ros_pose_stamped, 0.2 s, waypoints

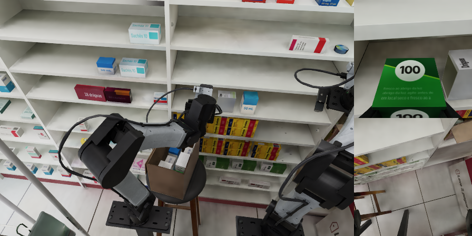R 259 -347 406, 45 -11 -89, -25 -97 -1, 98. L 366 41 302, 96 -5 -28, -6 -100 -2, 43. Camera -265 55 886, 68 8 -73, 12 -99 0
right_pose: {position: {x: 0.2592, y: -0.3471, z: 0.4059}, orientation: {x: 0.964, y: -0.126, z: 0.235, w: 0.026}}
right_gripper: {position: 0.0982}
left_pose: {position: {x: 0.3656, y: 0.0409, z: 0.3016}, orientation: {x: 0.800, y: -0.028, z: 0.599, w: 0.010}}
left_gripper: {position: 0.0427}

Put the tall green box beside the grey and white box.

right_pose: {position: {x: 0.2597, y: -0.3473, z: 0.4050}, orientation: {x: 0.964, y: -0.126, z: 0.234, w: 0.025}}
left_pose: {position: {x: 0.3994, y: 0.0368, z: 0.3057}, orientation: {x: 0.802, y: 0.003, z: 0.597, w: 0.005}}
left_gripper: {position: 0.0399}
